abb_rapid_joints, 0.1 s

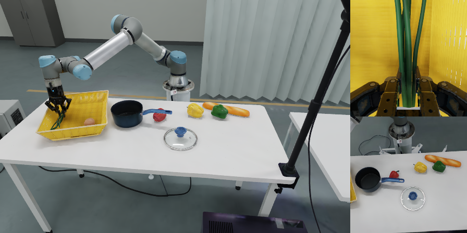R joints 80 -140 -61 -65 97 -58, 786 -235 42, 10 11 -99, 75 -66 0, 20. Camera 1254 875 720, -67 -48 -56, -58 81 0
MoveAbsJ [80.5,-139.7,-60.5,-64.7,96.8,-57.6], vmax, fine, tool0;
g_MoveTo 19.5;

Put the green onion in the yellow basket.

MoveAbsJ [80.4,-140.4,-60.7,-64.3,97.0,-57.7], vmax, fine, tool0;
g_MoveTo 41.9;
